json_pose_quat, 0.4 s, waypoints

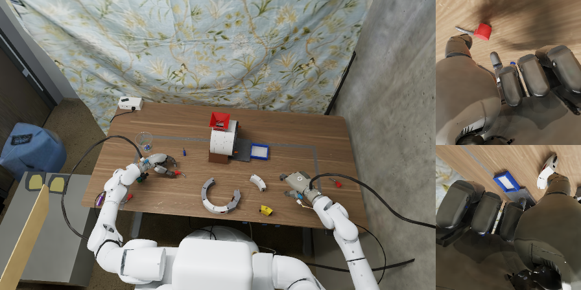R 410 -292 194, 25 7 -97, -93 -26 -26, 49, tips -42 -143 235, -38 -204 236, -9 -152 134, 12 -153 130, 32 -157 124. L 541 268 41, -11 -54 -83, 99 -3 -11, 35, tips -55 146 228, -55 192 229, -23 155 128, -2 156 126, 18 164 119. Camera -106 5 1329, 54 2 -84, 6 -100 1
{"right": {"position": [0.410, -0.292, 0.194], "rotation": [0.105, -0.790, 0.599, -0.077], "gripper": 0.049, "thumb": [-0.042, -0.143, 0.235], "index": [-0.038, -0.204, 0.236], "middle": [-0.009, -0.152, 0.134], "ring": [0.012, -0.153, 0.130], "little": [0.032, -0.157, 0.124]}, "left": {"position": [0.541, 0.268, 0.041], "rotation": [0.159, 0.676, 0.677, -0.243], "gripper": 0.035, "thumb": [-0.055, 0.146, 0.228], "index": [-0.055, 0.192, 0.229], "middle": [-0.023, 0.155, 0.128], "ring": [-0.002, 0.156, 0.126], "little": [0.018, 0.164, 0.119]}}

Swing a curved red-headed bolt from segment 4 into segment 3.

{"right": {"position": [0.411, -0.292, 0.194], "gripper": 0.051, "thumb": [-0.042, -0.144, 0.235]}, "left": {"position": [0.537, 0.256, 0.010], "rotation": [0.159, 0.676, 0.677, -0.244]}}
